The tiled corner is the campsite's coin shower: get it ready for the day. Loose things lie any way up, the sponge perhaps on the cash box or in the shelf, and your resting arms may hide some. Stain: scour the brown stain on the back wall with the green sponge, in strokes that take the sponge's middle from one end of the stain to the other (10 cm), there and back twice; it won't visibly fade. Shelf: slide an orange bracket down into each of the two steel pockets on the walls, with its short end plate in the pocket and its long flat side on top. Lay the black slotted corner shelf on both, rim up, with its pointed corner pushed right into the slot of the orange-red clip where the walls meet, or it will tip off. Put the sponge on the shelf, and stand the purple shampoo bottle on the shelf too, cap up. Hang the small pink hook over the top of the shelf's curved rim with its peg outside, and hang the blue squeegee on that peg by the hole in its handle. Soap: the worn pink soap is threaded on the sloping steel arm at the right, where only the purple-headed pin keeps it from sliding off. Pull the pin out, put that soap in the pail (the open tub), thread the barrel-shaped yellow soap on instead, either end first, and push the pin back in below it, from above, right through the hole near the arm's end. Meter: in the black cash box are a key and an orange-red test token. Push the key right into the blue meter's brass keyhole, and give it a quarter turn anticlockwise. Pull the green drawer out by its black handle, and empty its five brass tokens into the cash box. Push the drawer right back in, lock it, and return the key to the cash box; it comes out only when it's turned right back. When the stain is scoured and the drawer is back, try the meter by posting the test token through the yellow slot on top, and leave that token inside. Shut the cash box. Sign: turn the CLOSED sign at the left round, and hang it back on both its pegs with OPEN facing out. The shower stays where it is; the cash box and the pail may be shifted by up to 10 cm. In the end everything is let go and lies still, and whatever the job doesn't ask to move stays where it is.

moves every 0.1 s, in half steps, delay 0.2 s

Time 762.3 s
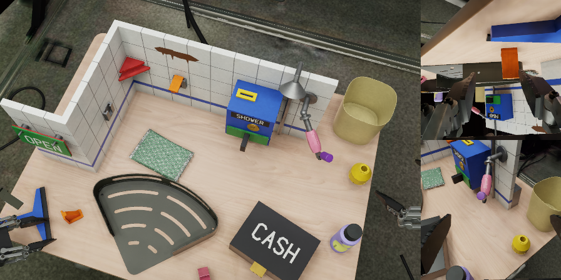C564 R580686319448550569580499560101e633657177 L412737310577550539455499589045e377624228

hold
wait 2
L517508510498504500500
L532514518498510498500
L537510522500512498500e509542505
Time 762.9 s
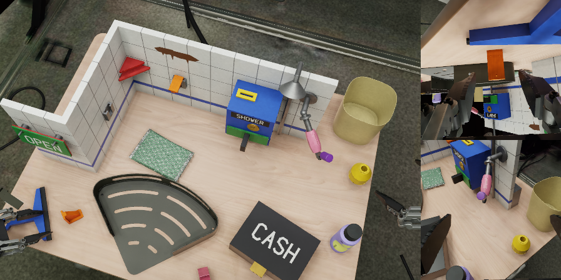C564 R580686319448550569580499560101e633657177 L412737310577550539455499589045e377628228

L526510517500508500500e511548489
L516502518
L514500515
L515506506e512536481
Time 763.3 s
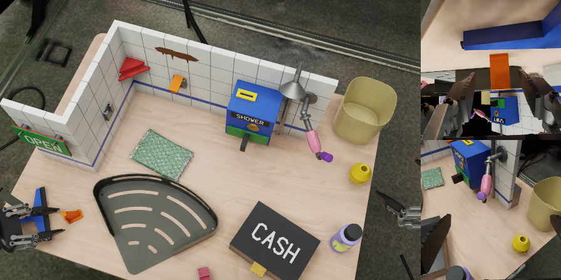C564 R580686319448550569580499560101e633657177 L418740313580550534461500592045e379635229

L515508506e517546474
L516500514502500498500
L514498515
L513504509e513530488
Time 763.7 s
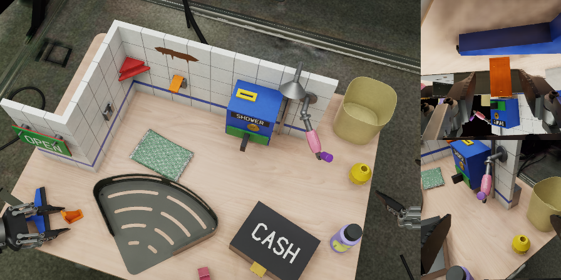C564 R580686319448550569580499560101e633657177 L420742314580550533461501592045e381640226

L513506505e516536482
L507496509502498498460
L503494506502500498460
L502496502502502500467
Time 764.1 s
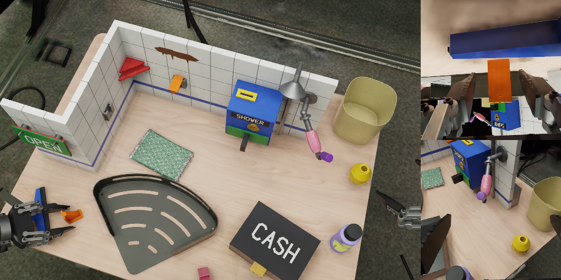C564 R580686319448550569580499560101e633657177 L423743315580550533461501592033e383644224

L500498502502500500479
L500498502500500500479
L500498502500500500479
hold
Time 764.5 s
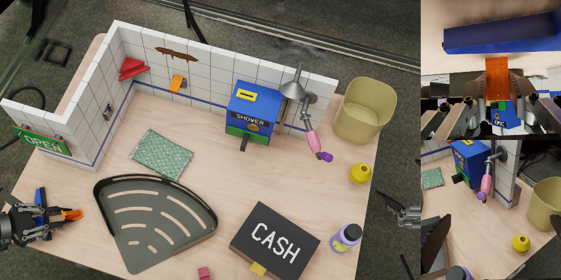C564 R580686319448550569580499560101e633657177 L423743315580550533462501593022e382643224

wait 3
L502470502
L504440502
L540424501495506495490
L576422499489512491490e490464497
L600422498487516491490
L609422501487516489490
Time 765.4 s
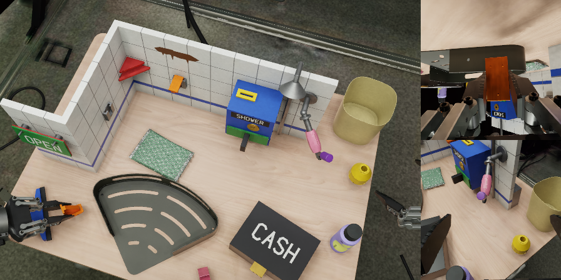C564 R580686319448550569580499560101e633657177 L427731316582549530464505593022e381638223

L613424499487520491490
L612426497486524498490e481444565
L606434498485534512490e481426599
L602448496485542526490
